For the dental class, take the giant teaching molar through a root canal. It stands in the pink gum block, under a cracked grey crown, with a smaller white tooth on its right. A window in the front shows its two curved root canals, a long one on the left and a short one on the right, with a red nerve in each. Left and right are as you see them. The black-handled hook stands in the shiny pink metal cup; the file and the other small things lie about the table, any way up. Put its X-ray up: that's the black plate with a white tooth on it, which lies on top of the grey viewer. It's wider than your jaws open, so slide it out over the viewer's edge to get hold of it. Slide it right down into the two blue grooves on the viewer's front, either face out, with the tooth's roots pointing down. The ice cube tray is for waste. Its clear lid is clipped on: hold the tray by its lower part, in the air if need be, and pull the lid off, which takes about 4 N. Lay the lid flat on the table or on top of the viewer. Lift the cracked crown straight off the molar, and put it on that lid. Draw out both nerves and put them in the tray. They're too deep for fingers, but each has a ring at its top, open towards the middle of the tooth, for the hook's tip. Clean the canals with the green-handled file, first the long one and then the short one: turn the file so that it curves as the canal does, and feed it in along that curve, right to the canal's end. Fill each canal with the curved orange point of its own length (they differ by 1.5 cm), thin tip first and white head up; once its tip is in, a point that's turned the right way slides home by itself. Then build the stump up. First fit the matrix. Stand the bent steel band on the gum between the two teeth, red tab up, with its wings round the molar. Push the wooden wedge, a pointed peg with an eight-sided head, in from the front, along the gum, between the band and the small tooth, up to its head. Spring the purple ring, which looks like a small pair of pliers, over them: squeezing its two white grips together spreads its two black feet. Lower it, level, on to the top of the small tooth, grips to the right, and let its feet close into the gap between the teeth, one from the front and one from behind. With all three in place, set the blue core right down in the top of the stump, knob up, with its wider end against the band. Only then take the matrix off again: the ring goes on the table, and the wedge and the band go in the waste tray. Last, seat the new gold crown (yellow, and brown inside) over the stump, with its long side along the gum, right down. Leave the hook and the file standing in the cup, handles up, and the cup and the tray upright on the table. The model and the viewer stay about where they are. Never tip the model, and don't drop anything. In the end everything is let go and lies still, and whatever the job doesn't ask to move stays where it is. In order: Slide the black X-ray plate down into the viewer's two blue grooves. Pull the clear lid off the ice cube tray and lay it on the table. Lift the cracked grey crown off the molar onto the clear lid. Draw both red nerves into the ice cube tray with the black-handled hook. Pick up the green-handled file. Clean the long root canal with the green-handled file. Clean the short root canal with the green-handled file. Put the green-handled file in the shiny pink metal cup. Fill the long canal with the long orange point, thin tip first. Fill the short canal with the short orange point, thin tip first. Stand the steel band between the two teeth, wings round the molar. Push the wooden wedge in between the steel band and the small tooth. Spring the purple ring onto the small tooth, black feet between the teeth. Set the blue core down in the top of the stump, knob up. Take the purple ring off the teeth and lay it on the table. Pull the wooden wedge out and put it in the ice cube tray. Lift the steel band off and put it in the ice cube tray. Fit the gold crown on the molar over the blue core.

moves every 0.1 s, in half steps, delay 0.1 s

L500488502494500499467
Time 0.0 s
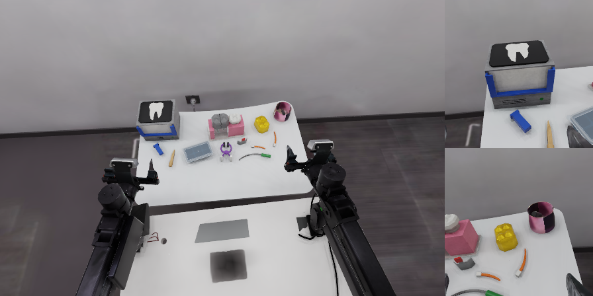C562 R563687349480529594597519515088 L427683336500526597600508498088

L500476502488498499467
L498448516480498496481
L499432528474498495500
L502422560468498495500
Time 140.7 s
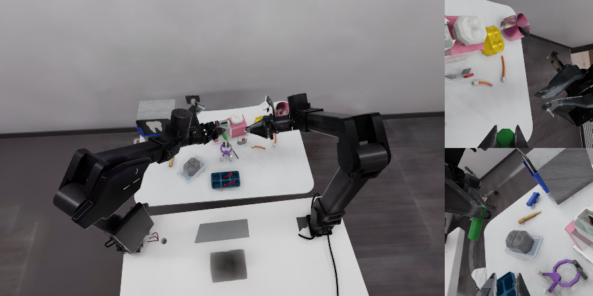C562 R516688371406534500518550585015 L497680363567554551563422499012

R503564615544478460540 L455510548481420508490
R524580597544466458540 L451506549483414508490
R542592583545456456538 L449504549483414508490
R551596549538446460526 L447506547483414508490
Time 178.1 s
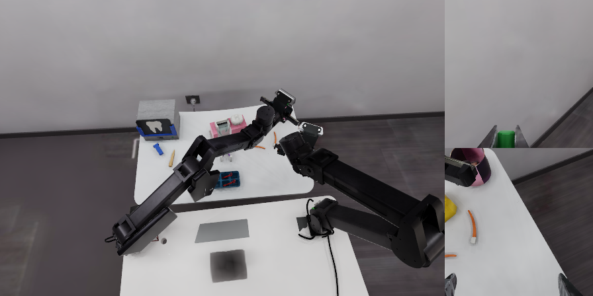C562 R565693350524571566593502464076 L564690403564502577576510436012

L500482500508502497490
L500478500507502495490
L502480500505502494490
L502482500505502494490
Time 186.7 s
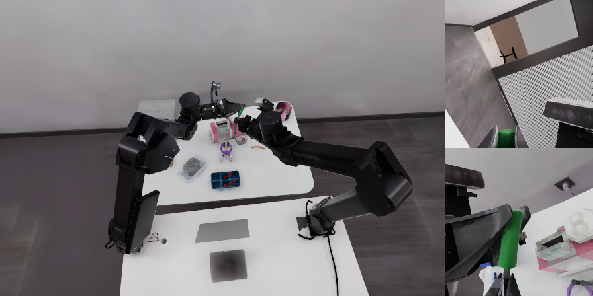C562 R508680372444542572567574510004 L516673382599498516504407464012

hold
L500500500500500498514
L500500500500500498512
L500500500500500500509
L500504500
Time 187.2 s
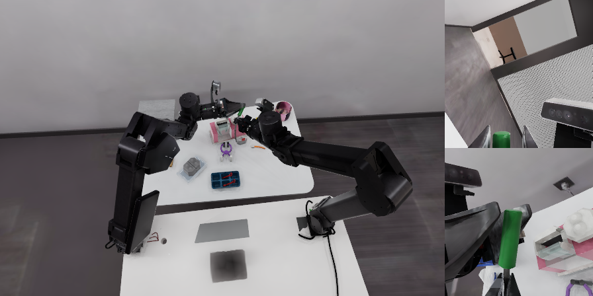C562 R508680372444542571567573509004 L516673382599497516503407464022

L500506500
hold
L498500500
L496500500
L484500496500502498500
L473498493
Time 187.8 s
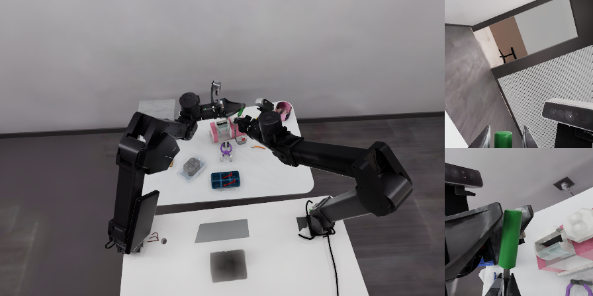C562 R508680372444542571567573509004 L515674382599497515503407464022

L451498491502502500500
L435498487504502500500
R498502500502496496496 L433504487512502505506
R498506498503494492496 L439510488517500508506
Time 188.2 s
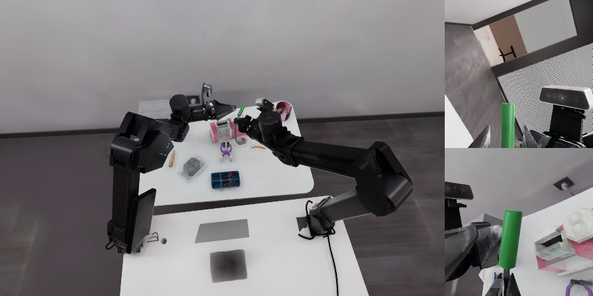C562 R508680372444542571568573510004 L504674381599498515504407463025

R496516496502486482496 L454516475537502514500
R495526491503478474496 L463522466550504519500
R494538483504466460496 L471528447568508525500
R494544479507458452496 L473536431578510526500
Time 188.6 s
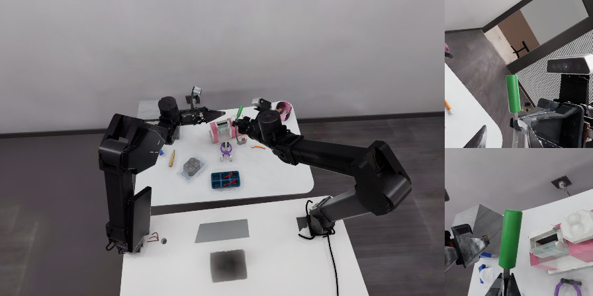C562 R508683371442548566576562521004 L497678374599505514513422438028

R493546473511446447496 L472542419582514524500
R495548469514440443496 L472542415584516521500
R495546465516434445496 L472534417581518516500
R498546462513430449496 L472530419577520514500
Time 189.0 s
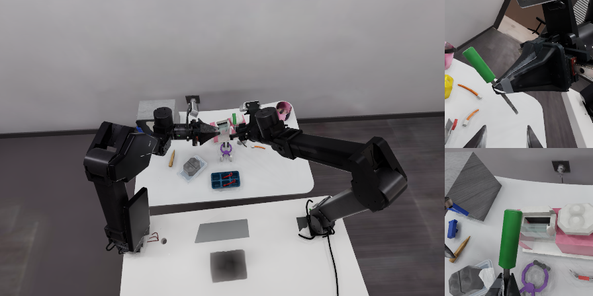C562 R508690367440563550578533553004 L492685359599514510514464408028

R500542456513426455496 L477522433563518510500
R503538452514422459496 L480518442554516507500
R505532448516420465496 L486514460536512504500
R506526444513418471496 L491510471524508502500
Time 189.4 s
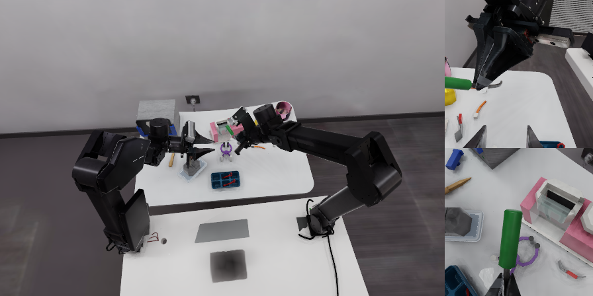C562 R508695361439574528550508586004 L488689348598517506506499400028

R506520444512418479496 L495506485510504501500
R506516442512418485496 L497502494
R507510448511428491496 L498502496
R507504454508438497496 L498502496
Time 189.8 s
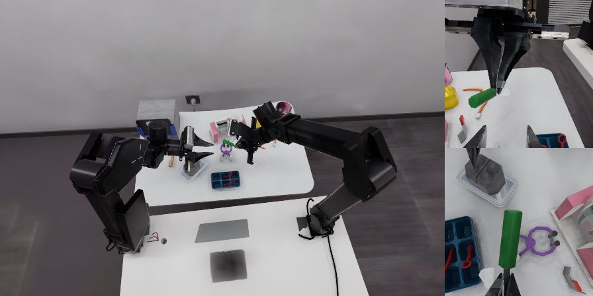C562 R509697354439579506505495600004 L488689347598517506505505400028

R503502468506458499496 L498502496
R500500476502474500496
R500500484498486502496
R499502486494494501496
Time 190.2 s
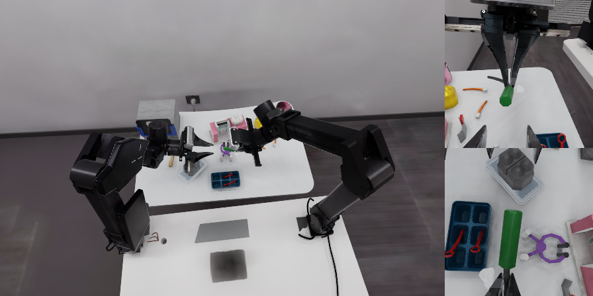C562 R509697351439579499485489598004 L488689347598517506505504400028

R499502486492498501496
R501502488492498501496
R501502488492498501496
R501502492
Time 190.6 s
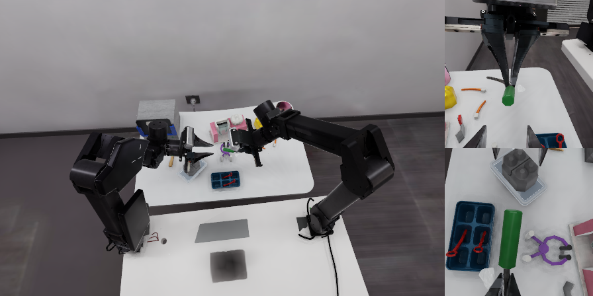C562 R509697350439579497484491598004 L488689347598517505505504400028

R498500496
hold
hold
hold
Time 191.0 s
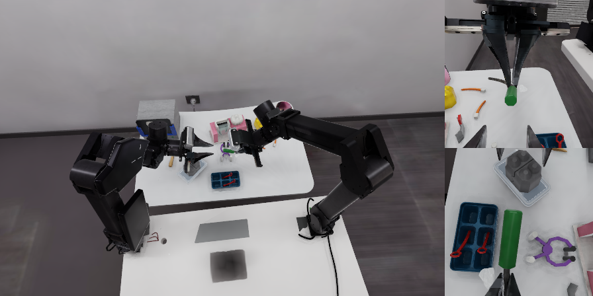C562 R509697350439579496484493598004 L488689347598517505505504400028

L516502504
L529504509500496502500
L547506509
L555508510502494502500
L550506507
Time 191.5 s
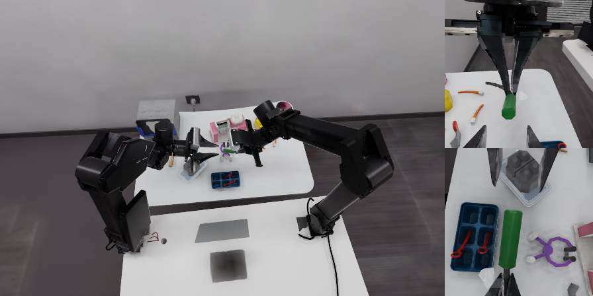C562 R509697350439579496484493598004 L495691346598518505504504400028

L537504508502498500500
L525502507
L522504504
L512502505
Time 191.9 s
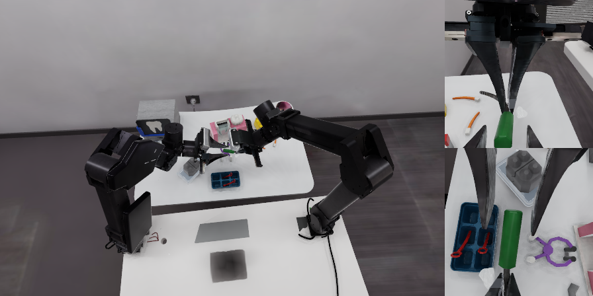C562 R509697350439579496484493598004 L501692346598518504504504400028

L503500506
L499498506502498500472
L499500506502498502472
L502500504500498500485
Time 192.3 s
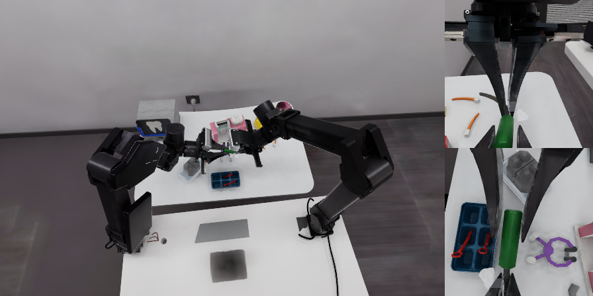C562 R509697349439579495484493598004 L501692347598518505504504400011

L502500502500498500489
L502500502502498500489
L502500502502498500489
hold
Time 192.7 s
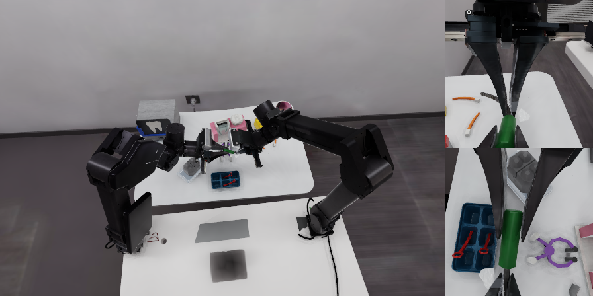C562 R509697350439579495484493598004 L501692347598518505505504400011

hold
hold
hold
R500500500500500500514
R500500500500500500512
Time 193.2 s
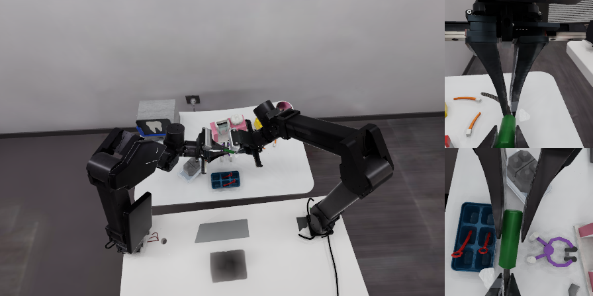C562 R509697350439579496484493598006 L501692347598518506505505400011

R500500500500500500509
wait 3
R502498498
R504498498
R510488497
R519480494
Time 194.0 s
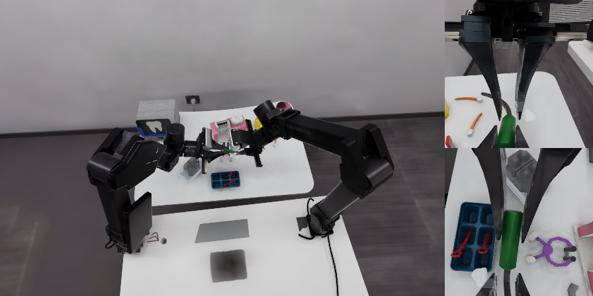C562 R510696350439579496484493599015 L501692347598518506506505400011

R531462495500496500500 L498498500
R541450494 L498498502498500500490
R545448496498494504500 L497494506494496499490
R542456498495494506500 L497490510490494499490
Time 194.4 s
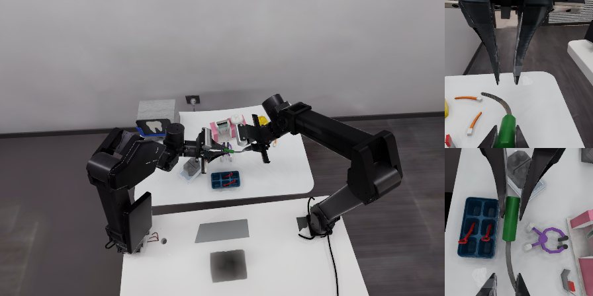C562 R516688351438579496484492598015 L501692347598518506506503400011

R532486523495492508500 L490482521482486498490
R520508544495490512500 L485476533474480495490
R513540568495490514500 L479472546458470494490
R508558581492488515500 L474470554444462492490
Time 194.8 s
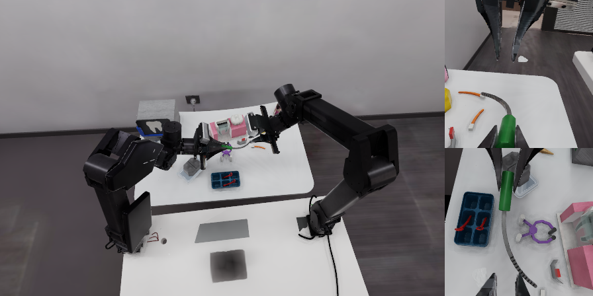C562 R521688360434574492482494598015 L498689352597518514516486402011

R511566594492488515540 L468466563435456491490
R514564596492488515540 L463470567427452491490
R522558601492490515540 L463476569423450490490
R526552601492490517538 L463480567423450490490
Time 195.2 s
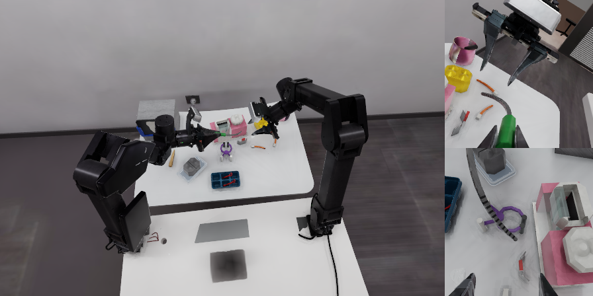C562 R524702381428568485477497597059 L492683363592523532539446426011

R523546587490490517526 L461486564425450488490
R517540572488490515511 L459494564425450488490
R490538543491492513500 L462504560427452491490
R470538523495494512500 L464508559427454491490
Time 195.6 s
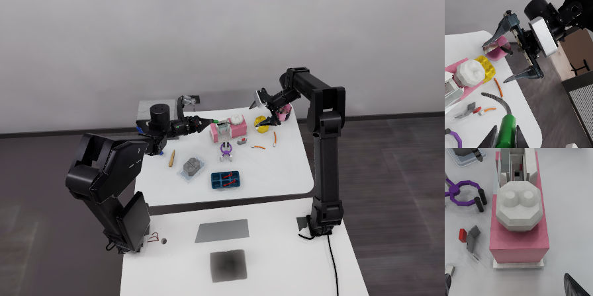C562 R527712398424561480473498596085 L486681375582535545550418472011

R454534501497496508500 L469508547439462492490
R447530487 L474510538448468493490
R451526483 L483508526466478497490
R459524484 L490502521480486498490
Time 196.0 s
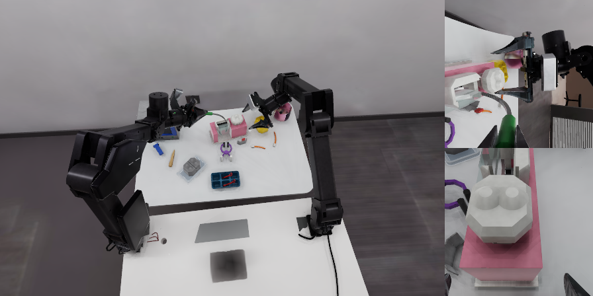C562 R518720397423559477471499596085 L482682383575547547548413510011

R473510491 L495498512492492499490
R482502494498500502500 L498496504500498500490
R494492497 L500496502
R498490496 L500496502
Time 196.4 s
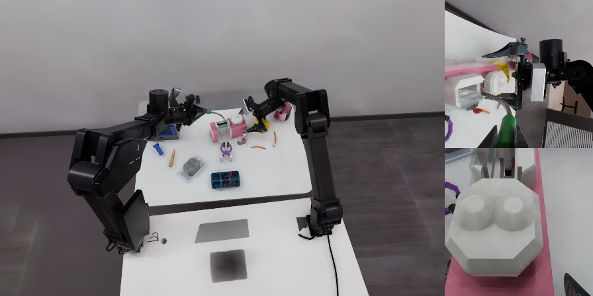C562 R515722397423560478471498596085 L481682384574548547547413515011

R501494494496500502460 L500494502
R501494494496500502460 L500496502
R501494494498500502460 L500496504
R498496496498500502460 L500496502
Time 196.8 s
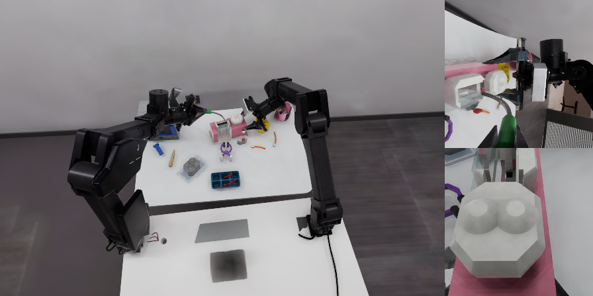C562 R515722396423560477471500596060 L481682384574548547547413515011

R498496496498500502460 L500496502
R498494496500500502460 L500496502
R498496498 L500496502
R498496498 L500496502
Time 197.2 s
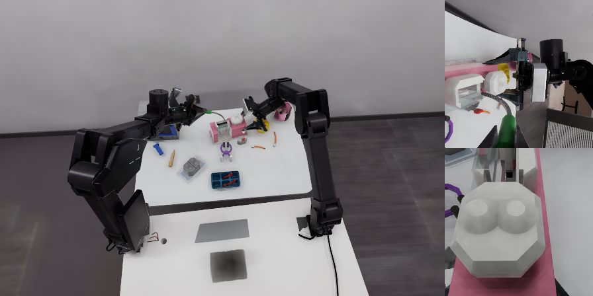C562 R515722396423560477471500596060 L481682384574548547547413514011

R498496500
R498496500
R498496498
R498496498
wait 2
